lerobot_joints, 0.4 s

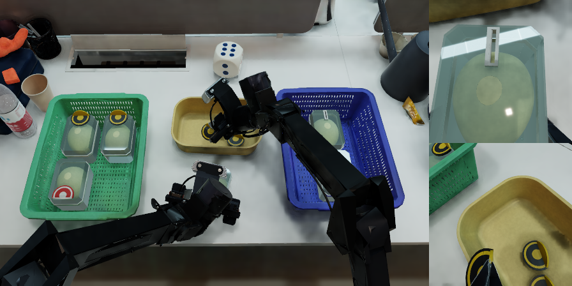R joints 26 129 112 -32 -26 -14, 497 19 122, 32 65 -69, 79 -58 -19, 2. L joints -48 103 59 -11 -23 -26, 333 29 48, 61 -14 -78, -24 -97 -2, 88. Camera -1 4 872, 51 1 -86, 2 -100 0
{"right_j1.pos": 26.4, "right_j2.pos": 128.7, "right_j3.pos": 112.2, "right_j4.pos": -32.0, "right_j5.pos": -26.1, "right_j6.pos": -13.9, "right_grip.pos": 2, "left_j1.pos": -48.5, "left_j2.pos": 102.7, "left_j3.pos": 59.1, "left_j4.pos": -11.3, "left_j5.pos": -23.0, "left_j6.pos": -26.1, "left_grip.pos": 99}

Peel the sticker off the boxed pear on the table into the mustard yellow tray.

{"right_j1.pos": 29.9, "right_j2.pos": 151.3, "right_j3.pos": 142.9, "right_j4.pos": -39.2, "right_j5.pos": -4.6, "right_j6.pos": 0.4, "right_grip.pos": 0, "left_j1.pos": -49.7, "left_j2.pos": 91.9, "left_j3.pos": 61.0, "left_j4.pos": -24.6, "left_j5.pos": -23.4, "left_j6.pos": -27.8, "left_grip.pos": 100}
